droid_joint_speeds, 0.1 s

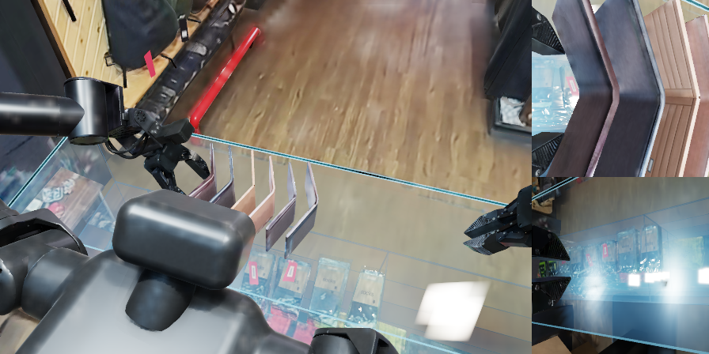R joints 0 -130 14 -95 117 15 -74, 384 -402 173, -1 44 -90, -100 -2 0, 19. L joints 34 115 22 -122 63 17 -38, 388 185 11, 7 -57 -82, -99 -11 0, 86. Camera -121 -193 852, 57 23 -78, 38 -93 0

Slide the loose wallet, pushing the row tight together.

[0.00, 0.00, 0.00, 0.00, 0.00, 0.00, 0.00, 0.81, 0.27, 0.36, 0.28, -0.04, 0.35, 0.03, 0.33, 0.17]
